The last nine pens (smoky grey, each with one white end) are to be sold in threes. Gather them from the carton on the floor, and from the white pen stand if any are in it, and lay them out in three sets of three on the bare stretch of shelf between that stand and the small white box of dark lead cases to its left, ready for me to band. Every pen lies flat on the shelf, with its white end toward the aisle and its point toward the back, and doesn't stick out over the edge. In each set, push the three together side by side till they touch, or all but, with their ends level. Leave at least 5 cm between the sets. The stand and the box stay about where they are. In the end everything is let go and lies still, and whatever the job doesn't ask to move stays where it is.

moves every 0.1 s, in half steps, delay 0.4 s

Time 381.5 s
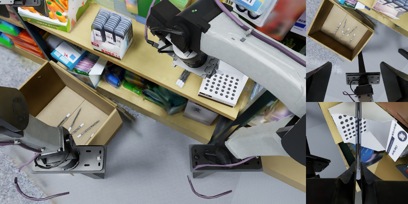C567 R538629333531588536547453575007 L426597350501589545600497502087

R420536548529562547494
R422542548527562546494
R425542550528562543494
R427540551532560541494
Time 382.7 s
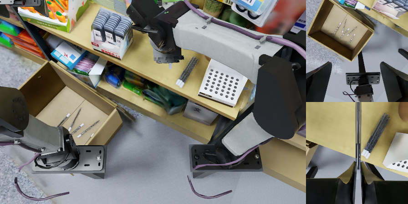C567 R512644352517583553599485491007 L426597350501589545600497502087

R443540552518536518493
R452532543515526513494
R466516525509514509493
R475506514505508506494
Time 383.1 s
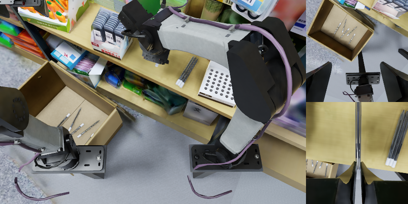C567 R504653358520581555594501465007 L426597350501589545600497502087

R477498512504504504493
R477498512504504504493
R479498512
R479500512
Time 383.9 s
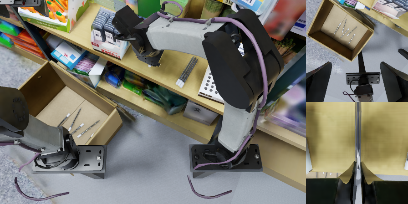C567 R501659361523581554589506454007 L426597350501589545600497502087

R481500510
R481500512
R481500510
R485500508
R487500507
R489500507
R489500507
R489500507
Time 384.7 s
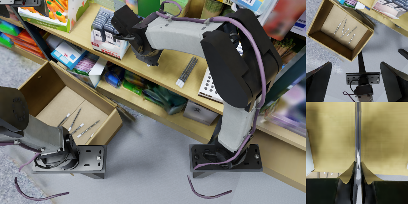C567 R500659362523581555588506454007 L426597350501589545600497502087

R489500507
R489500507
R489500507
R489500507
R492502505
R496500504
R496500504
R496500504
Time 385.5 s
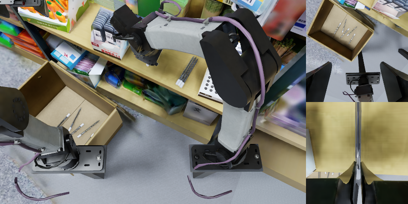C567 R499659362522581555588507454007 L426597350501589545600497502087

R496500504
R496502504
R496500504
hold
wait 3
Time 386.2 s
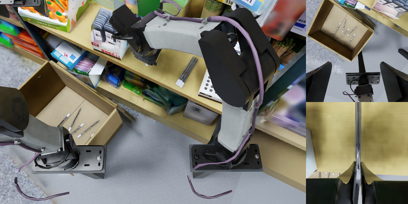C567 R498660362522581555588507453007 L426597350501589545600497502087

hold
hold
hold
hold
R498514498496498498493
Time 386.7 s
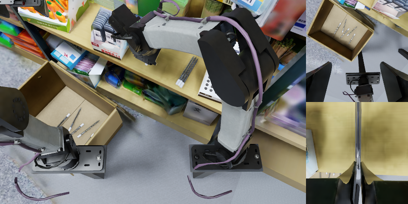C567 R498659363522580555588508453007 L426597350501589545600497502087

R494526499494498497493
R494534497493498495493
R494534497493498495493
R496524496494498497493
R496518500
R496514500496500498493
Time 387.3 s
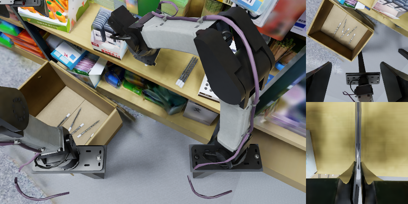C567 R498662363524581554588505453007 L426597350501589545600497502087

R498516500
R498514500
R500514498496500498493
R500512498
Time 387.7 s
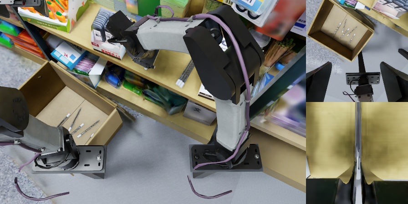C567 R497666363526581552589502454007 L426597350501589545600497502087

R498512498
R502508498
R502506498
R502504498
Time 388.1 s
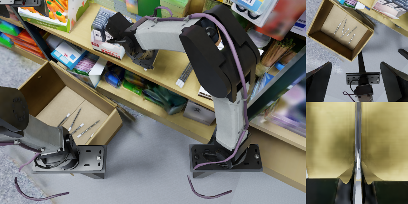C567 R497668363527582551589500454007 L426597350501589545600497502087

R502504498
R502504496
R502504496
R502504496
R502504498
R502504498
R502504498
R502504496
R504504496
R504504496
R504506496
R504504496
R504504496498500500514 L496516502504502500500
R504506496498500500508 L493532507506506497500
R496466502505500508506 L485562510506508497500
R491428509514500517500 L476574516510510497500
R497406494520498518500 L468600523514514499500
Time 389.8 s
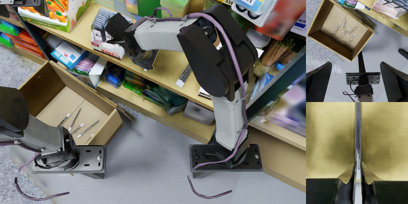C567 R497669363527582551589499454008 L426597350501589545600497503087

R504388480524498518500 L465616532516516498500
R522382454521488510500 L461638536514518499500
R538386436516482498500 L460648542514520499500
R560382432515476488500 L458652540518520498488
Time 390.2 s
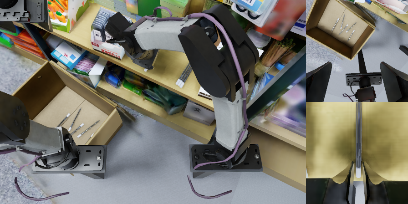C567 R497668363527582551589500454015 L425608348503591541600496502087

R576374430516472478500 L458656540518520498488
R594376430517468468500 L458656538518520498483
R603384427514464460500 L457652536520522500489
R610384429516464454500 L459650534524522500484
